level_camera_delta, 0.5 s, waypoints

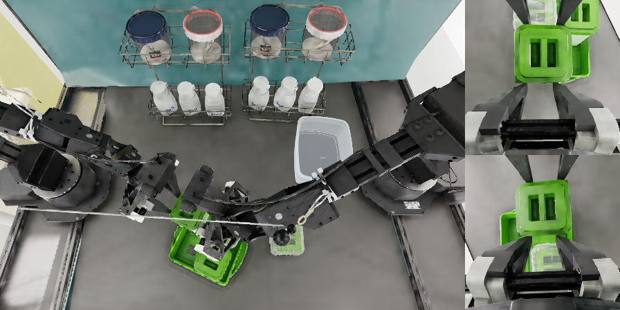R -66 569 128, -57 80 17, 39 8 92, 30. L -142 575 167, 53 80 -28, -40 -5 -92, 33. Camera 701, -1 89 45, 100 1 0

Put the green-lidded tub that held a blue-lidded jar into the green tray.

R509520515498504501499 L512511503496502500499
